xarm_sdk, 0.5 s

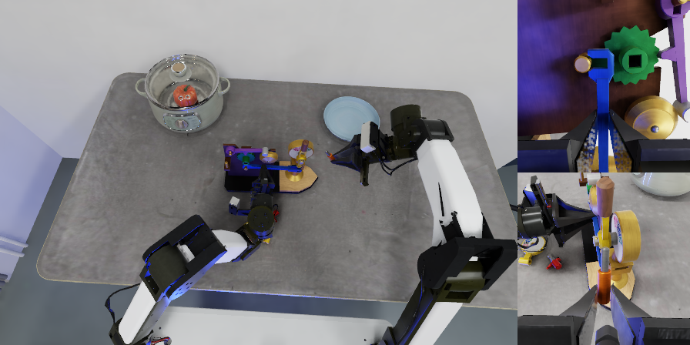R 440 -165 190, 12 76 -64, 99 -16 -1, 11. L 441 18 112, 100 2 0, 0 -8 100, 10. Camera 67 23 820, 46 1 -89, 5 -100 1
right.set_servo_cartesian([439.9, -165.1, 190.3, -178.8, -50.4, 79.8])
right.set_gripper_position(107)
left.set_servo_cartesian([441.2, 18.3, 111.6, 90.1, -4.4, 90.9])
left.set_gripper_position(94)

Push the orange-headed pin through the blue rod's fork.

right.set_servo_cartesian([439.8, -165.0, 190.3, -178.7, -50.4, 79.8])
right.set_gripper_position(0)
left.set_servo_cartesian([445.0, 19.2, 108.1, 90.2, -3.1, 90.9])
left.set_gripper_position(0)
